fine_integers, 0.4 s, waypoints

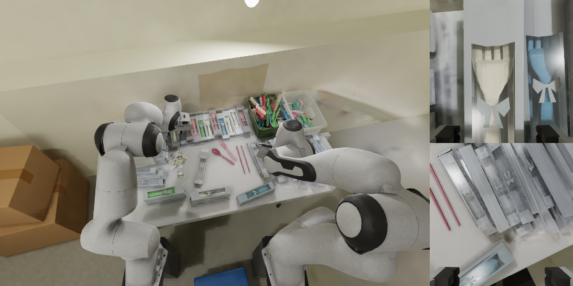R 347 -294 197, -1 -1 -100, -26 -97 1, 69. L 639 227 41, -3 10 -99, 17 -98 -10, 62. Camera -164 -18 1148, 55 1 -84, -1 -100 -2
34735,-29367,19726,31037,-4067,-94,6863,63898,22708,4050,-30298,-2601,301,6216

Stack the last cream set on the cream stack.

34742,-29388,19742,31038,-4078,-92,6993,63991,22687,3829,-30219,-2680,186,6227
